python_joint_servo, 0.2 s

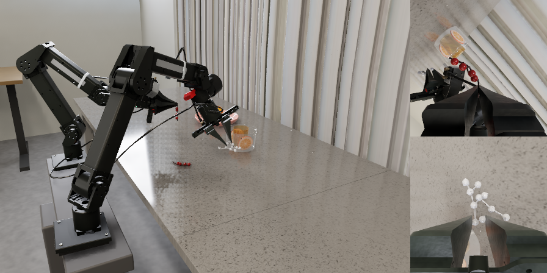R joints 29 121 104 -54 27 -54, 455 -87 62, 45 -26 -86, -86 12 -49, 17. L joints -22 66 24 33 3 41, 348 114 147, 92 -38 -14, 37 66 65, 2. Camera -31 -1004 457, 38 86 -34, 91 -41 0
right.servo_j([0.502, 2.106, 1.809, -0.948, 0.466, -0.945])
right.gripper.move(0.017)
left.servo_j([-0.379, 1.151, 0.424, 0.571, 0.050, 0.709])
left.gripper.move(0.002)

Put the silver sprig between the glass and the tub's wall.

right.servo_j([0.509, 2.074, 1.820, -0.900, 0.525, -0.769])
right.gripper.move(0.000)
left.gripper.move(0.000)
